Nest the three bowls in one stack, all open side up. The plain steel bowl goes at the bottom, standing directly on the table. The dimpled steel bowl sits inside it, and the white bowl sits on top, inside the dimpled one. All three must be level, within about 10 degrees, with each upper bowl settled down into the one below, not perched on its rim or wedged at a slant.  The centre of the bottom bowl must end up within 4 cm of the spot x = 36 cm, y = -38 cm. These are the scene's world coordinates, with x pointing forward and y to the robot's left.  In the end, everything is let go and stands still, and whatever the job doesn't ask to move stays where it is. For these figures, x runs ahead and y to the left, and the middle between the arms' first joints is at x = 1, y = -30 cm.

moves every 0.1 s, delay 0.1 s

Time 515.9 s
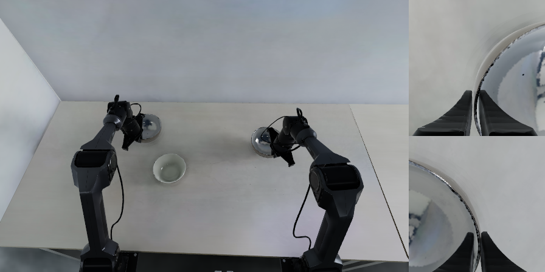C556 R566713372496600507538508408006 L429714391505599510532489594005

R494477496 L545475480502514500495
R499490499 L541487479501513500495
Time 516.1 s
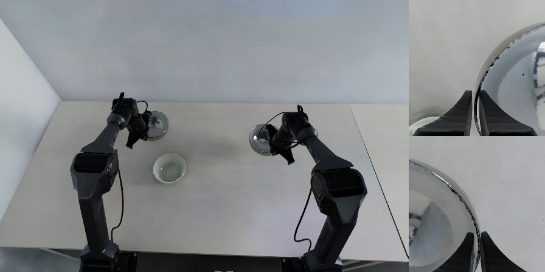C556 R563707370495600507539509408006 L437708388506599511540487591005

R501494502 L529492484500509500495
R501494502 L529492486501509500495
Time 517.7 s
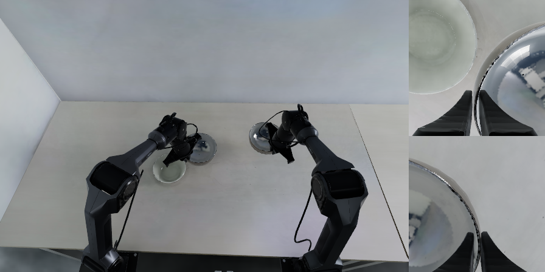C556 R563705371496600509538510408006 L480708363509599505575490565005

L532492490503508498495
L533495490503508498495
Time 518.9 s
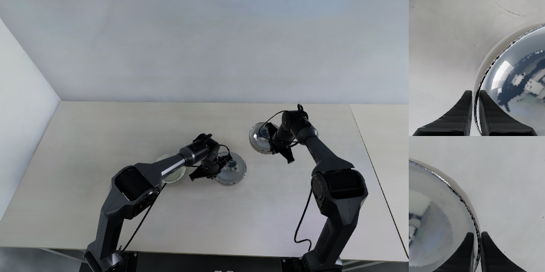C556 R563705371496600509538510408006 L505715350510599503589490545005

L507506503502501498495
L506506502502501498495
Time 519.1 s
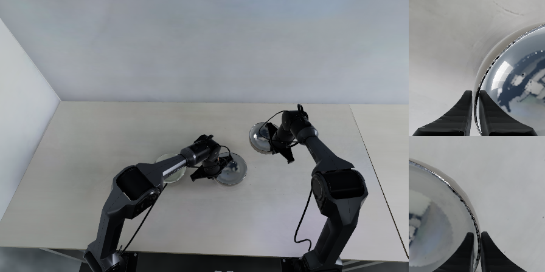C556 R563705371496600509538510408006 L505717350510599503589490544005

L506506501502501498495
L506505501
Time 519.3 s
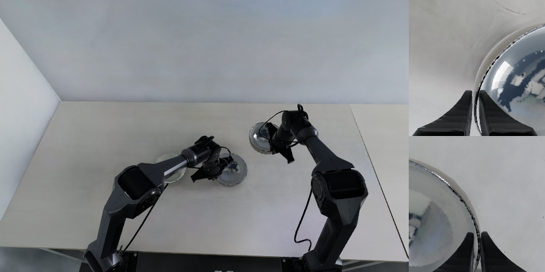C556 R563705371496600509538510408006 L506718350510599503589489544005

L506505501
L505504502
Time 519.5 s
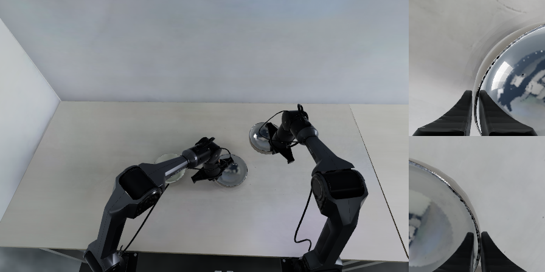C556 R563705371496600509538510408006 L506720350510599503589489544005

L504501502
L503500501
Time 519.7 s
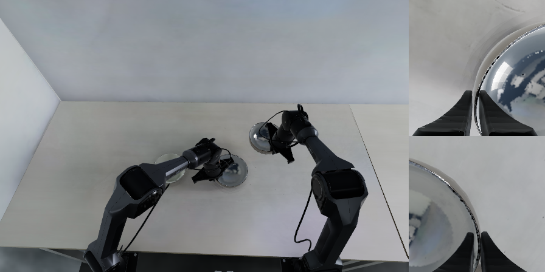C556 R563705371496600509538510408006 L507720350511599504589488544005

L503500501
L502500501
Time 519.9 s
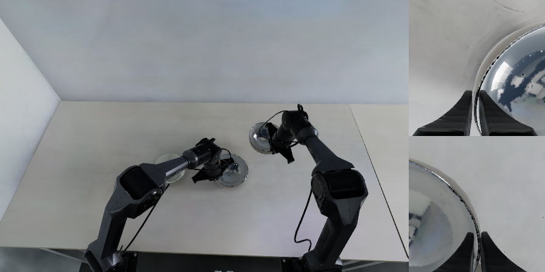C556 R563705371496600509538510408006 L507720350511599504589488543005

L502500500
L502500500
hold
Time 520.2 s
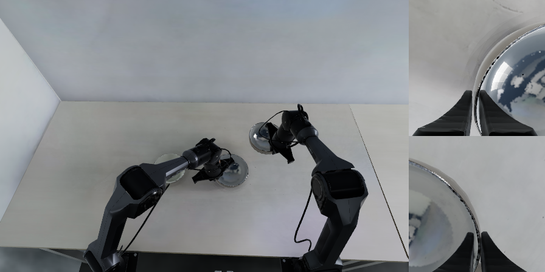C556 R563705371496600509538510408006 L507720350512599504589488543005

hold
hold
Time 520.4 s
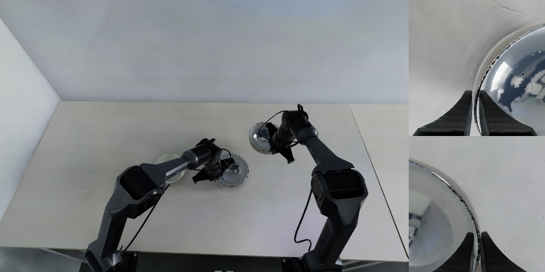C556 R563705371496600509538510408006 L507720350512599505589487543005

hold
L500499500500500500521
L500499500500500500521
L500500500500500500514
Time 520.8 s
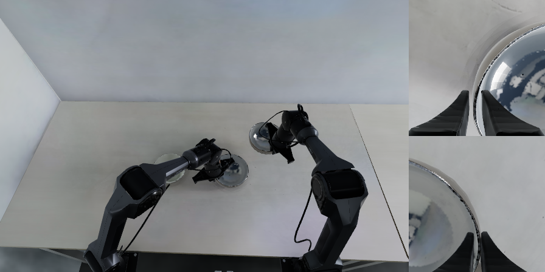C556 R563705371496600509538510408006 L507720350512599505589487543018

hold
hold
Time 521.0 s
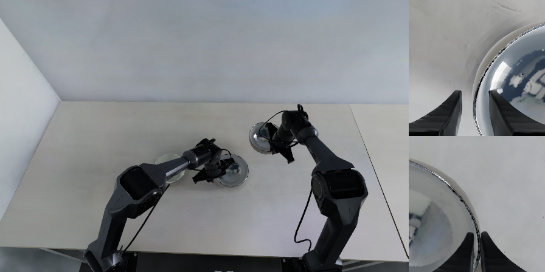C556 R563705371496600509538510408006 L507720350512599505589487543025

hold
L496485499
L492471498
L490467498
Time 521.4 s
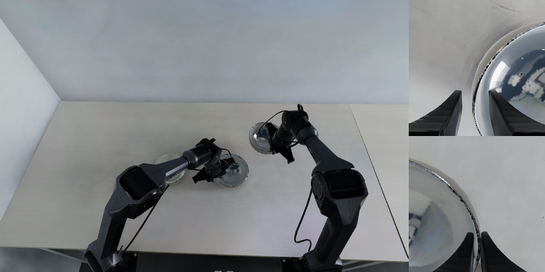C556 R563705371496600509538510408006 L507719350513599505589486543025

L480466499500502499500
L472468500501503497500
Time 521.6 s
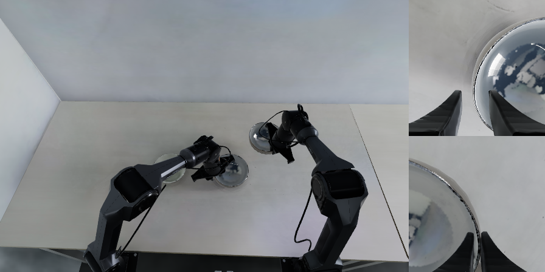C556 R563705371496600509538510408006 L506713350513599506590486542025

L466468501501503496500
L474478499499502498500
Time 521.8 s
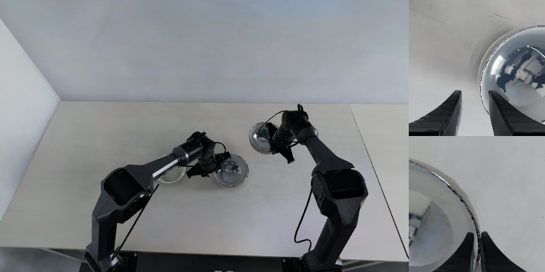C556 R563705371496600509538510408006 L502708351515599507590483540025

L471488499499502498505
L464494499499503497505
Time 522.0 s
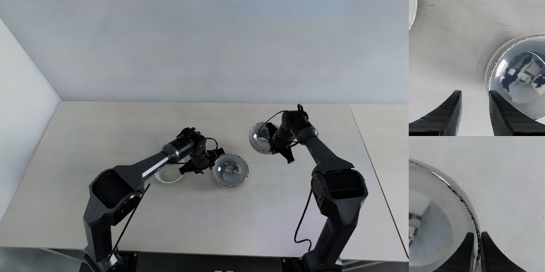C556 R563705371496600509538510408006 L497704351517598508590481539026

L458496499499504496500
L468496502500503497500
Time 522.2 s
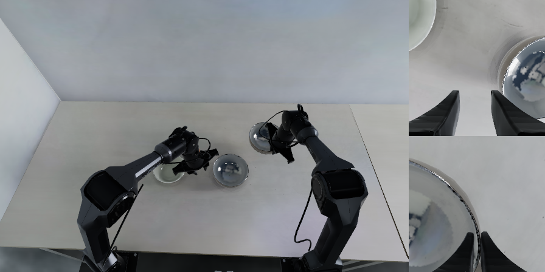C556 R563705371496600509538510408006 L491703350518598506591481537029

R492497493500495500495 L470497504501503496500
R484492486500490500495 L466498504502503495500
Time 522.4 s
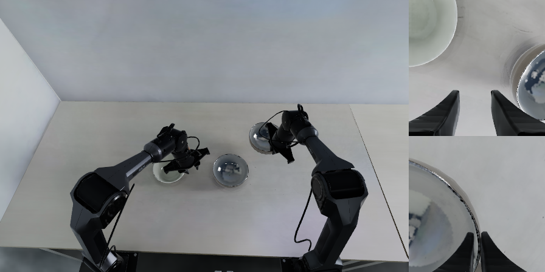C556 R563705371496599509538510408006 L485703351519598506591480535029

R478490480499487500495 L460500503502503495500
R480494482499488499495 L469499504502502496500
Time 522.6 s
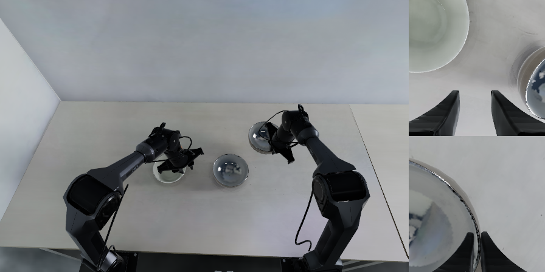C556 R561703369495599510542511410006 L479703351522597506592478534029

R480497480498487500495 L470499504502502496505
R478498478498486500495 L466499504502503495505
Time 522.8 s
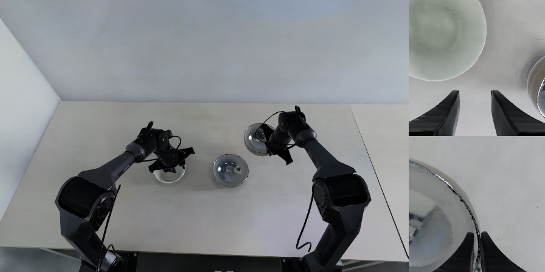C556 R558701366495599509547510413006 L473703352523597506592476532030

R475497475499485500495 L460499504502504495500
R479498480499488500495 L469499504501503496500
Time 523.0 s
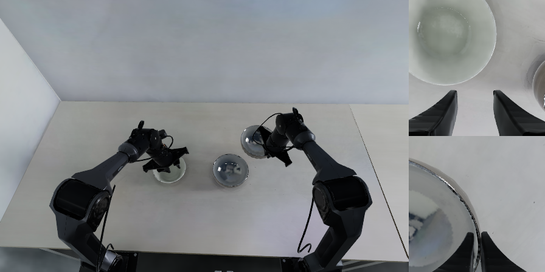C556 R555700363495600508554510416006 L467703353526596506592474530033

R478500480499488500495 L470499503501503496500
R477502478499486500495 L467499502501503495500
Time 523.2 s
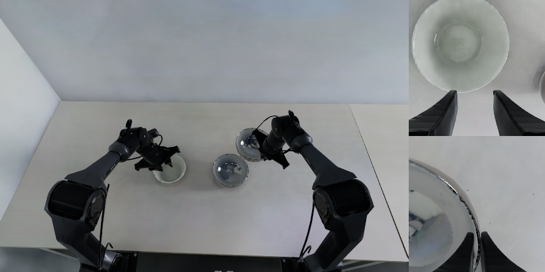C556 R551699360494600508559510420006 L461703354528596507591471529033

R475502476499485500495 L463500500501504495500
R478502480499487501495 L469499500500503496500
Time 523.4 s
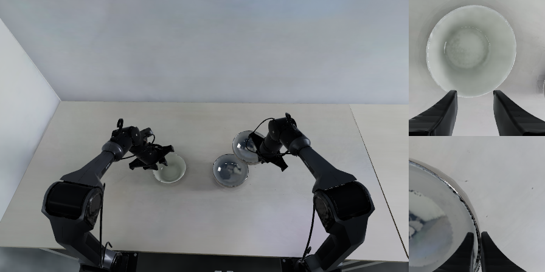C556 R548699357494600507564509424006 L455703355530595508591469527033

R481503484499489501495 L475499498499503496505
R483504486499491501495 L479499498499502496505
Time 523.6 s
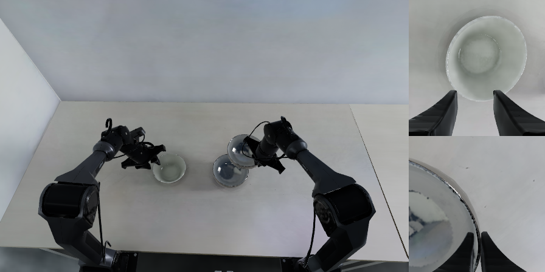C556 R545699354494600506570509429006 L449703356531595509591467525034

R484505487500492501495 L482500498499503496500
R485505488500492501495 L484501498499502497500
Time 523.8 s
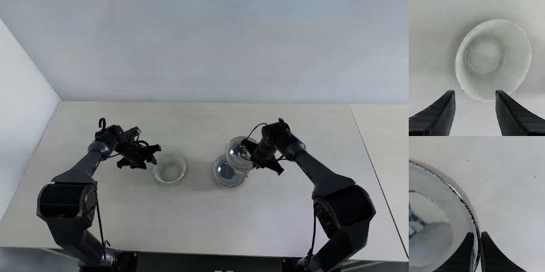C556 R543699352494600506573508432006 L446703357533594509591466524037

R487504491500493501495 L488501497498502497500
R489503493500494501495 L491502497498501497500
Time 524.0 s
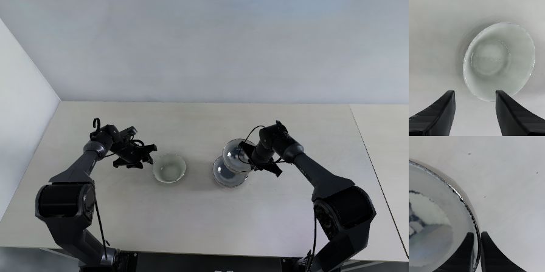C556 R541700350494600505575508434006 L443703357533594509591465522037

R490503493500495501495 L492502498498501497500
R490504493500496501495 L493501499498501497500
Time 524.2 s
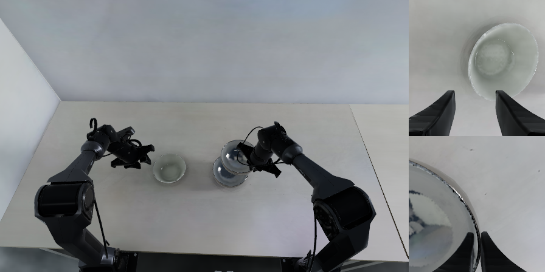C556 R540700349494600505577508436006 L441703357534594509591465521037

R490504493500496501495 L493501498498501497500
R490504493500495501495 L493500499498500497500
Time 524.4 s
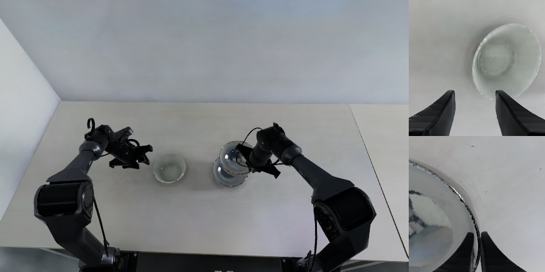C556 R539700349493600505578508437006 L440703356534593509591464521037

R492503495500496501495 L496499500
R494503497
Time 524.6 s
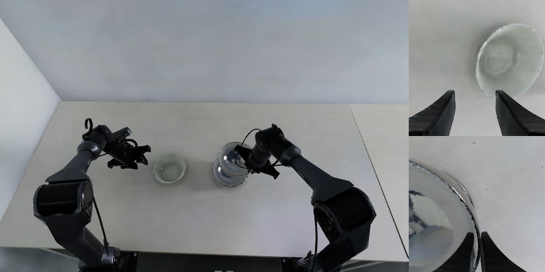C556 R538700348493600505579508439006 L438703356535593508591464521037

R495503498
R496503498
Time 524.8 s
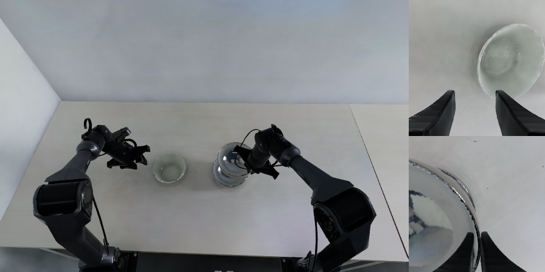C556 R538700348493600505579508439006 L438703356535593508591464521037

R496503498
R496503498
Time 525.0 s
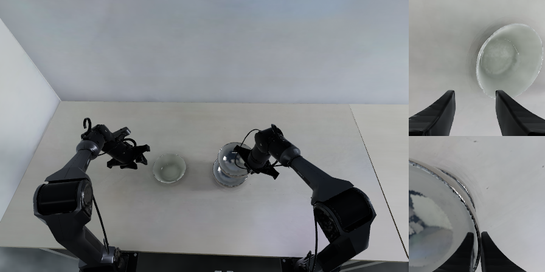C556 R538700348493600505579508440006 L438703356536593508590463522037

R496502498
R497501499
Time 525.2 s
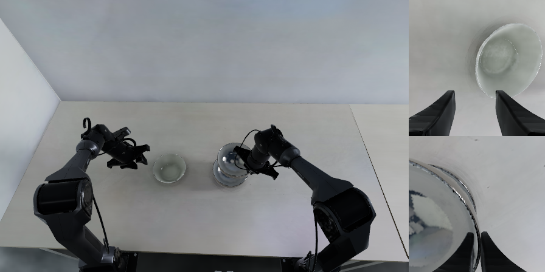C556 R537700347493600505580509440006 L438703356537593507590463522037

hold
hold
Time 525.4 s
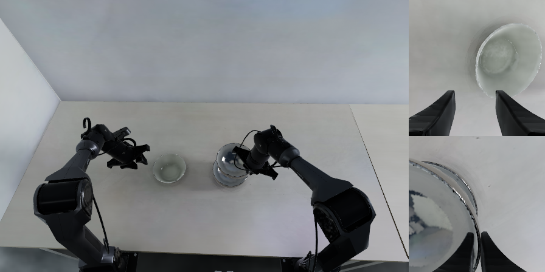C556 R537700347492600505580509440006 L438703356537593507590463522037

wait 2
R496515501500498500495 L506514502
R491528502500496500495 L511526504
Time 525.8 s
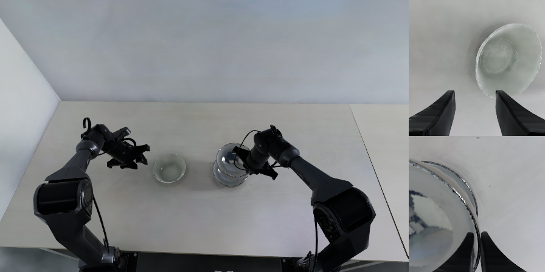C556 R537701347492600505580509441006 L438703356537593507590462522037

R491529502499496500495 L511527503
R495527501 L511527504501500501495
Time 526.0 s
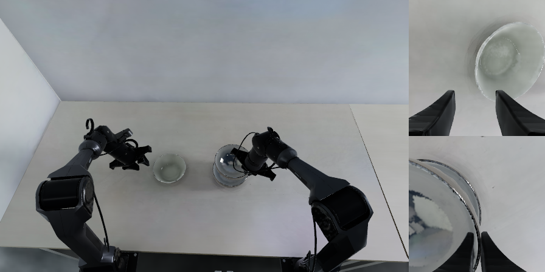C556 R535705348492600506581510443006 L440707357538593506590462522037

R498522501 L509525504501500501495
R499519500 L509523503
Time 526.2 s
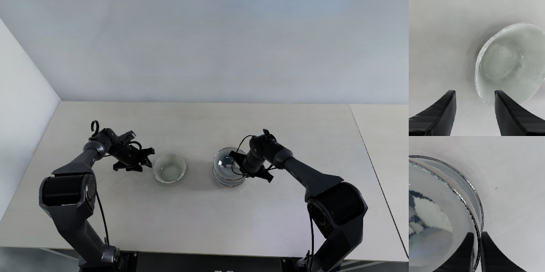C556 R534709348492600505582510444006 L442711357537593506590462522035

R500517500 L508521502
R500511500 L505514501
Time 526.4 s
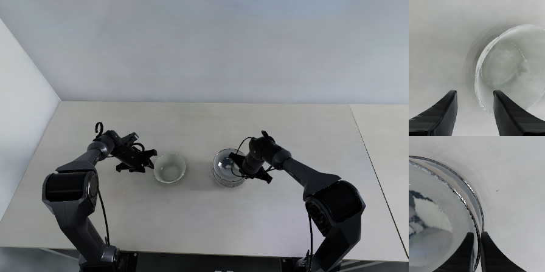C556 R534711348492600505582510444006 L443715358537593506590462522033

R500507500 L504512501
R500504499 L504511500
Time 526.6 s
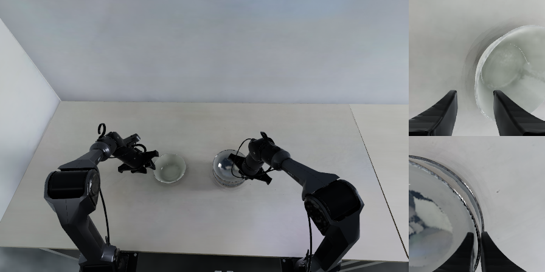C556 R534713348491600505582510444006 L444716358537593506590462522033

R501504499 L504511500
R501504499 L504511499
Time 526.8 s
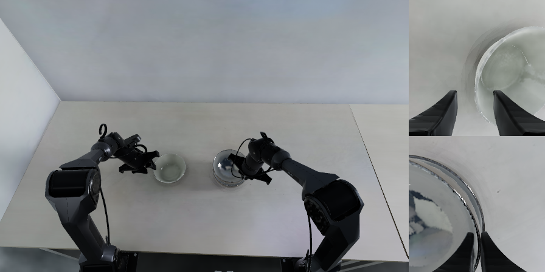C556 R534713348491600505582510444006 L444718358537593506590462522033

R501503500 L504512499
R501503500 L505512499
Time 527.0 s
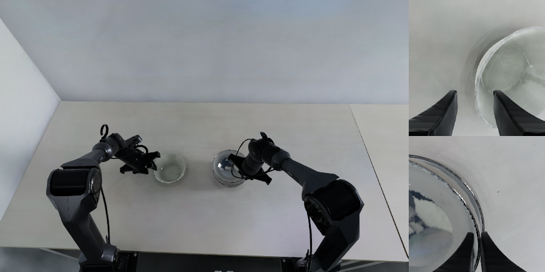C556 R534713348491600505582510444006 L445719358537593506590462522033

L504510500
L502506499
